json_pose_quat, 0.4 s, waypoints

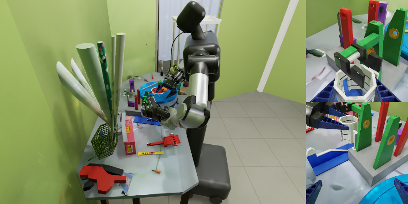R 236 -66 128, 51 78 -37, 84 -54 2, 103. L 323 115 115, 70 -66 -26, -69 -73 0, 52. Camera 58 1124 886, 17 -81 -57, -98 -20 0
{"right": {"position": [0.236, -0.066, 0.128], "rotation": [0.260, -0.724, -0.404, -0.495], "gripper": 0.103}, "left": {"position": [0.323, 0.115, 0.115], "rotation": [0.224, 0.737, -0.294, 0.567], "gripper": 0.052}}

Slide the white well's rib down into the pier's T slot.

{"left": {"position": [0.323, 0.116, 0.110], "rotation": [0.228, 0.735, -0.293, 0.567], "gripper": 0.011}}
